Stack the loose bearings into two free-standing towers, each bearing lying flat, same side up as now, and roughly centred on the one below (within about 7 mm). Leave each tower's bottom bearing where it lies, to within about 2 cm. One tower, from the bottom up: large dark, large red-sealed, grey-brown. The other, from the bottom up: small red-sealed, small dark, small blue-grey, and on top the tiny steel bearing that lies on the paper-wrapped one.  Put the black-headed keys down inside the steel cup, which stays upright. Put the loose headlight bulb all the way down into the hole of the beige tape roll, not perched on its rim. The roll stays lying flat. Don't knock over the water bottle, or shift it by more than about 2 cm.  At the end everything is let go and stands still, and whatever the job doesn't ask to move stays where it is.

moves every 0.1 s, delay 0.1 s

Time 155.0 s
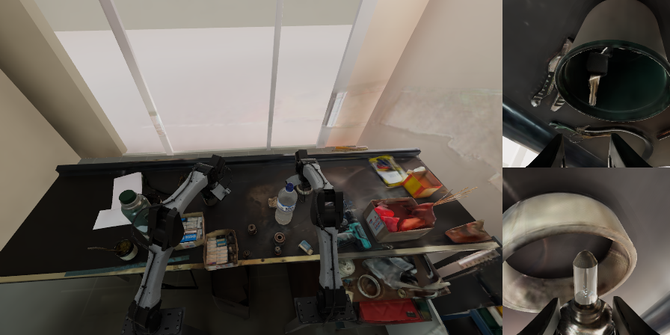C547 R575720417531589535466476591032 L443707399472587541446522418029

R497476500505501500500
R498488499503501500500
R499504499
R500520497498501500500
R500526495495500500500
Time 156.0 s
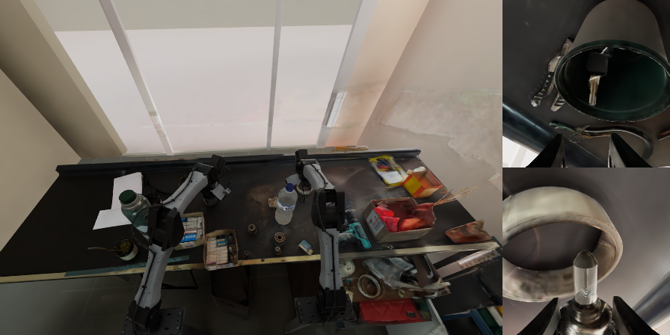C547 R574718418531587539466471590032 L443707399472587541446522418029

R500530495495500500500
R500529496495500500500
R500529495494500500500
R500527496495500500500
R500527496495500500500
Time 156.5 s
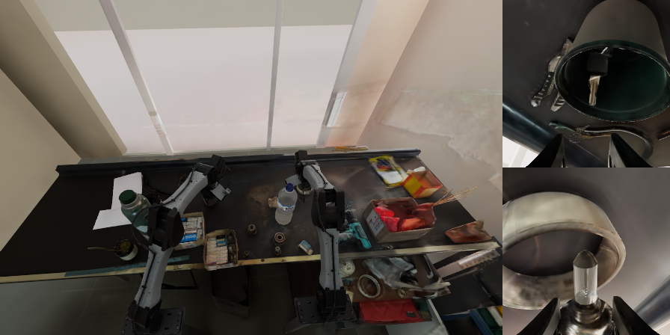C547 R574719418531587539466471590032 L443707399472587541446522418029

R501528495494500500500
R501527495494500500500
R500526495494500500500
R500527495494500500500
R500527495494500500500
R500524495495500500500
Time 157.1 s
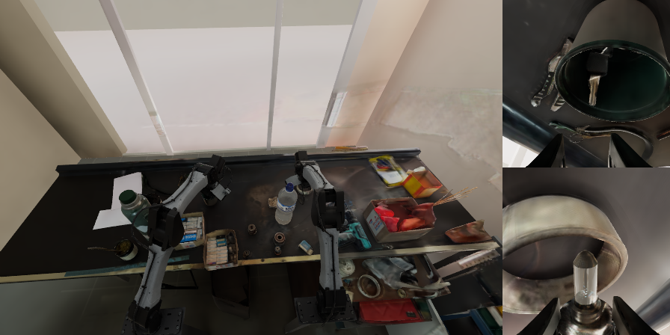C547 R574722417531587538466473590032 L443707399472587541446522418029

R500515497497500500500
R500505498
hold
hold
hold
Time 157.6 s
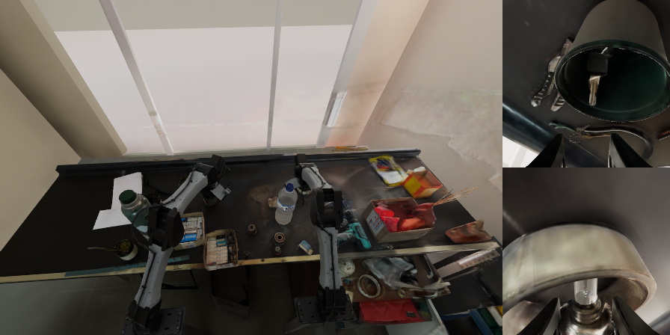C547 R574726416531588535466476591032 L443707399472587541446522418029

hold
hold
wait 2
R500498501500500500514
R500498501
R500490504502500500500
